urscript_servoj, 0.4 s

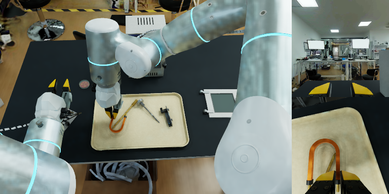R joints -138 23 4 100 -57 38 -13, 629 133 35, -25 3 -97, 24 97 -3, 7. L joints 54 122 5 134 -163 79 -158, 679 307 190, 100 1 -1, 1 -100 -1, 31. Camera 76 26 857, 62 -3 -79, -4 -100 1
servoj([-2.4111, 0.4066, 0.0753, 1.7370, -0.9946, 0.6545, -0.2241]) # right
rq_move(243) # right
servoj([0.9464, 2.1298, 0.0898, 2.3409, -2.8505, 1.3796, -2.7607]) # left
rq_move(199) # left

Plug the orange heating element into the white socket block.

servoj([-2.3961, 0.4570, 0.1135, 1.7592, -0.9941, 0.6079, -0.2124]) # right
rq_move(255) # right
rq_move(198) # left
